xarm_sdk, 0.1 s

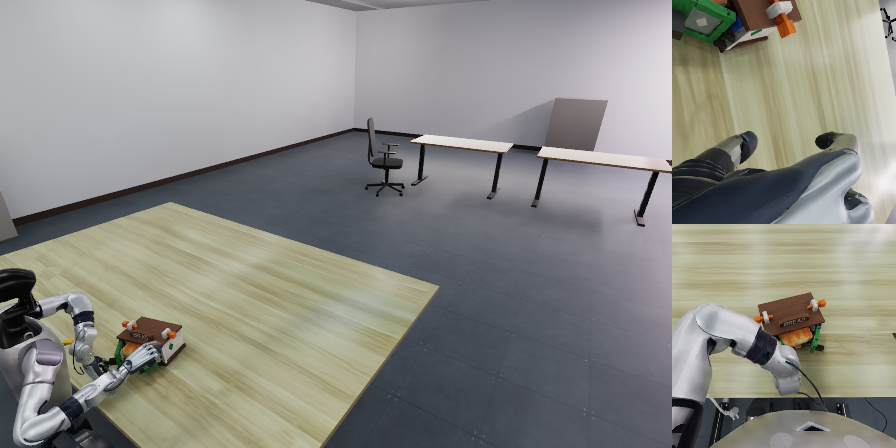R 243 -251 215, 73 29 -62, 68 -20 70, 42, tips -2 69 136, 0 124 134, -12 81 87, -26 81 86, -39 85 77. L 194 45 44, 82 33 -47, -43 -19 -88, 0, tips 6 88 128, 3 104 129, 12 82 88, 27 82 88, 40 85 79. Camera -206 -1270 1109, 76 50 -41, 55 -84 0
right.set_servo_cartesian([242.7, -251.3, 215.4, 131.6, -19.9, 94.8])
right.set_gripper_position(384)
right.move_thumb(-2.1, 68.8, 136.1)
right.move_index(0.0, 124.3, 133.7)
right.move_middle(-11.5, 80.7, 86.5)
right.move_ring(-26.4, 81.3, 85.7)
right.move_little(-39.3, 84.9, 76.8)
left.set_servo_cartesian([193.9, 45.2, 44.3, -118.0, -0.5, -67.6])
left.set_gripper_position(0)
left.move_thumb(5.5, 88.2, 127.9)
left.move_index(3.2, 103.6, 128.7)
left.move_middle(11.7, 81.7, 88.1)
left.move_ring(26.8, 82.0, 88.0)
left.move_little(40.1, 85.5, 79.3)

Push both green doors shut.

right.set_servo_cartesian([242.5, -251.2, 215.3, 131.6, -19.9, 94.8])
right.set_gripper_position(410)
right.move_thumb(-2.2, 69.0, 136.1)
left.set_servo_cartesian([207.1, 26.6, 47.2, -117.8, -1.0, -58.6])
left.move_thumb(5.5, 88.1, 128.0)
left.move_index(3.2, 103.4, 128.6)
left.move_middle(11.7, 81.7, 87.9)
left.move_ring(26.8, 82.0, 88.1)
